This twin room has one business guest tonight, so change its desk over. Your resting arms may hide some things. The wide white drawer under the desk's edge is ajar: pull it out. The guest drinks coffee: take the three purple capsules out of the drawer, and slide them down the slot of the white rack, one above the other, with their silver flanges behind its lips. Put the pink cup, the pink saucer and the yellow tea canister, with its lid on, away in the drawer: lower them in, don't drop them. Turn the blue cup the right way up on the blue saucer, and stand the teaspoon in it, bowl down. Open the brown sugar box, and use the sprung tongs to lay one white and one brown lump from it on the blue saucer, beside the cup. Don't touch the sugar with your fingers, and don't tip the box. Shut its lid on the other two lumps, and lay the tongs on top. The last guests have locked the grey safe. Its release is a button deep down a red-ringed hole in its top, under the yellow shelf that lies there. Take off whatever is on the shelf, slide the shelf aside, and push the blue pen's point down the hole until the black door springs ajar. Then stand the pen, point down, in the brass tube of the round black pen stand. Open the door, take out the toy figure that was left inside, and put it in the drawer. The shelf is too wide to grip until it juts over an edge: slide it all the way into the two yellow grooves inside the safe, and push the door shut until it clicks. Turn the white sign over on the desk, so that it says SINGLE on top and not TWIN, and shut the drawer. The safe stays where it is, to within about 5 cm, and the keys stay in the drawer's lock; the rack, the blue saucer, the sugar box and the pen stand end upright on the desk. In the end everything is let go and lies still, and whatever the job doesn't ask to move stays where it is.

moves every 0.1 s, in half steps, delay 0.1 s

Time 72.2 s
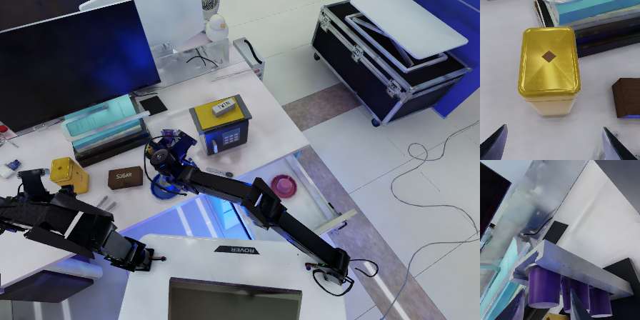C560 R438689377473528592564576496036 L359688328485566574598499520079

R533424429502500496500 L490504506497494501500
R584446452504496488500 L492502498
R625478469504492480500 L495500497
R638492478506490476505 L495500497
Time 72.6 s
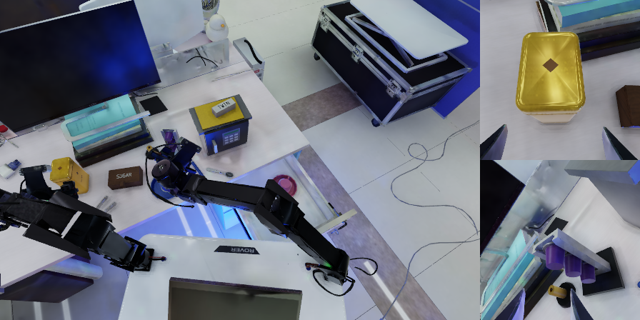C560 R448681364471530591570571499036 L358689331484566573597499522079

R632488477506488476505 L495500497
R628488472506486476505 L496498498
R629492470506484476500
R630494471505484473500
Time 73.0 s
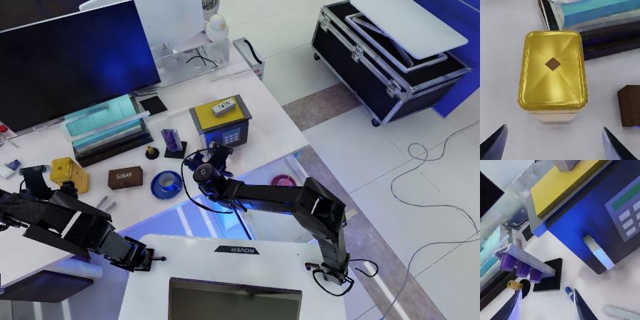C560 R475682359469534589581558506042 L358689330483567573597499523079

R629494473505484473500
R629496470505484473505
R631500470505484473505
R631502470504484471505
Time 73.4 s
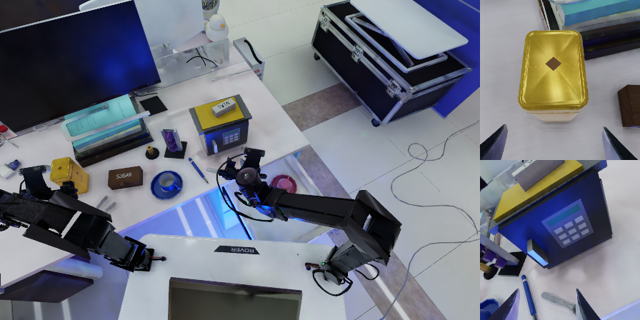C560 R502681353466538586589543516046 L358689330483567573597500523079

R630504471504484471500
R629508469503484468500
R630510467502484467500
R631514465500482466500
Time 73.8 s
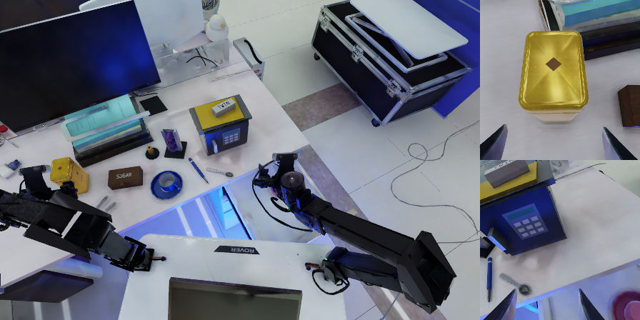C560 R528681348466541585593527525049 L358689330483567573597500523079

R630518462498482465500
R622520462497480467506
R612520464498480470506
R579518469497482476500
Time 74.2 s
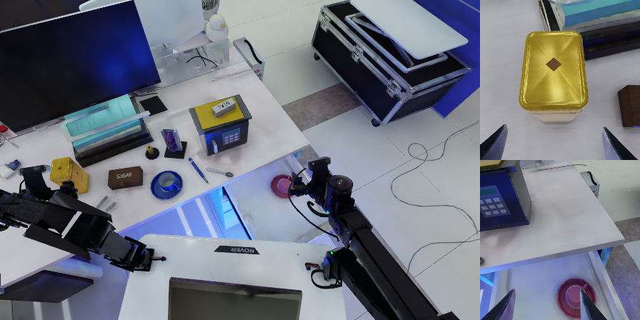C560 R555681343468546583595508531053 L358689330483566573597500523079

R554514474498484483500
R524506485497488492500
R504500493499492497500
R496500498
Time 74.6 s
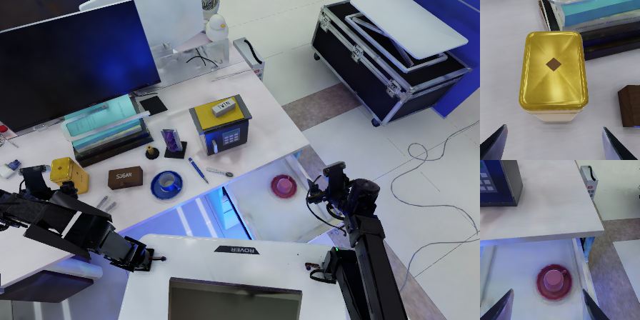C560 R565683339467549580592500538055 L358689330483566573597500523079

hold
hold
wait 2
L492522523
L487542545500498500500
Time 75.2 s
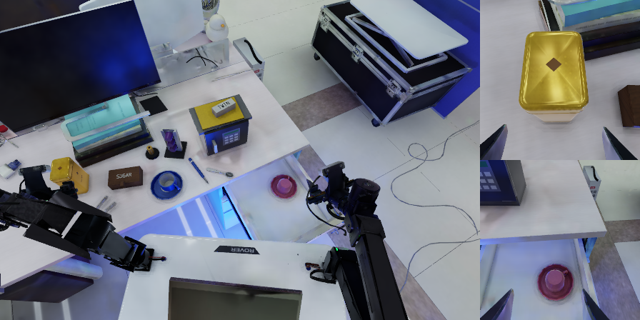C560 R565683339466550580592500539055 L357689331482566573597500524079

L485556558
L482554556
L484542544
L489530530
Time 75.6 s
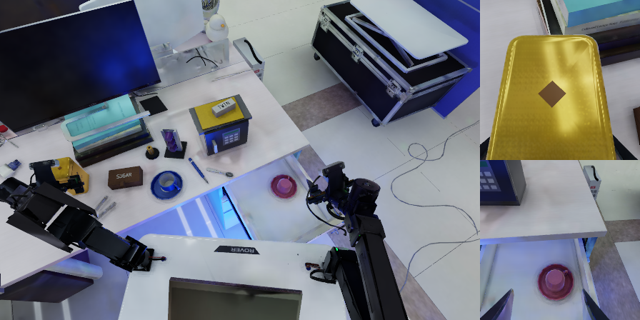C560 R565683339466550580592500539055 L355698341482567572597500524079

L493516517502498501465
L497508505502498501465
L502506501501500498479
L502506501501500498488
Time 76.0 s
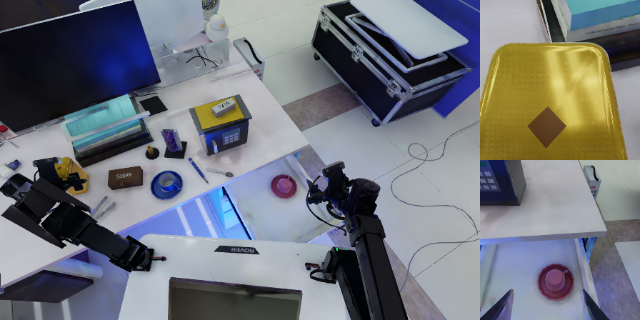C560 R565683339466550580592500539055 L354701344481566573597500525058

L503506499500500500488
L503506499500500500487
L503506499
L503506499
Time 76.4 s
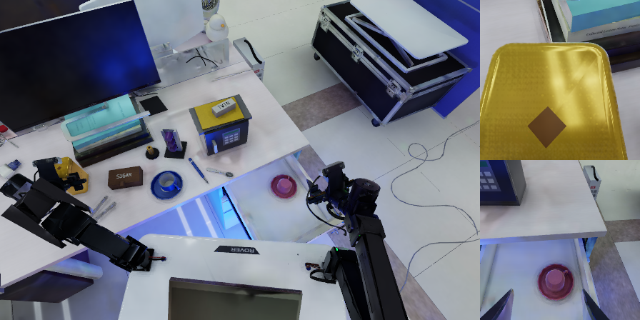C560 R565683339466550580592500539055 L354700344481565573597500525058

L503506499
L503504499
L503504499
L501504498
L502476496
L505448496
L541420495501506498490
L571398499505512503490
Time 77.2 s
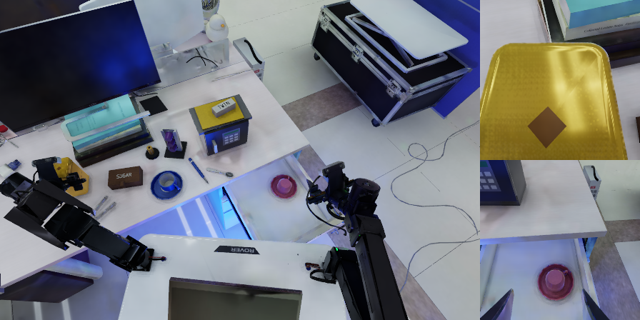C560 R565683339466550580592500539055 L356697342482568571597498526058

L602402499505516503490
L618414499504520500490
L630438503504522500490
L635456505504524500490
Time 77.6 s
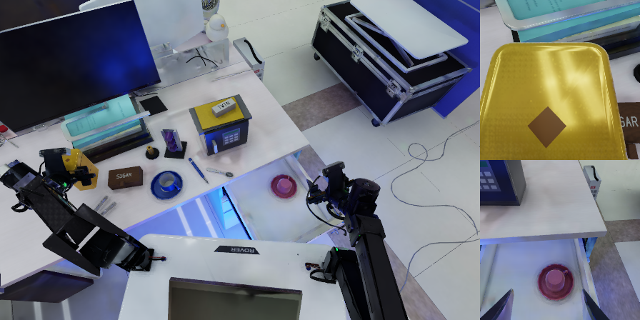C560 R565683339466550580592500539055 L375682341488568573599500516058

L638472512504528497490
L637478515505528498490
L637480515505528498490
L637478515504526500490
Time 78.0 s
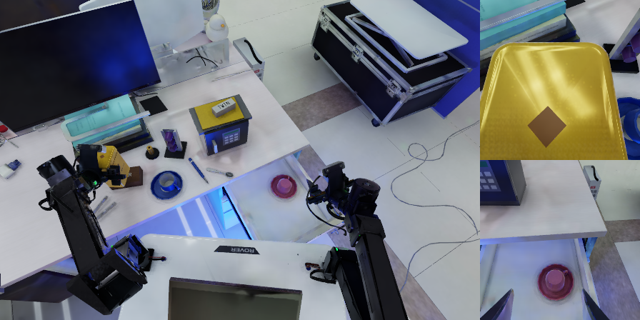C560 R565683339466550580592500539055 L403679343503568573600499496058

L635480514505526498490
L633482513506524497490
L630484510508522497490
L631482508510520498490
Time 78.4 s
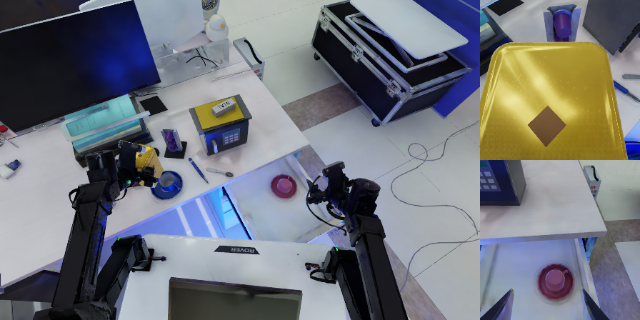C560 R565683339466550580592500539055 L431679343519570569597499475058

L631484504509518496490
L632488502510518494490
L632492497510518494490
L633492496511516492490
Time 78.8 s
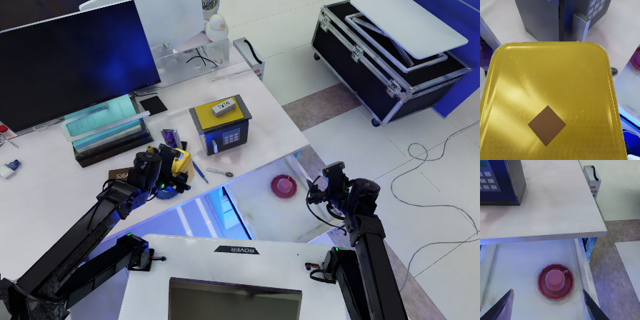C560 R565683339466550580592500539055 L457681341531570564590500457058

L633494491509516491490
L635494488510516489490
L640492488511516488490
L642492489509516487490
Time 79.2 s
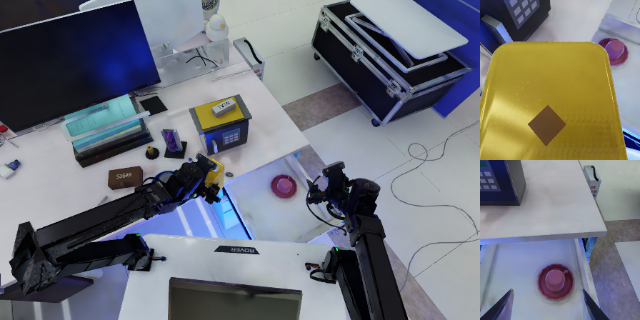C560 R565683339466550580592500539055 L482687335539571558582501443058

L634512494509514487490
L629530500509512487490
L606558513508506489490
L591572525507502486490
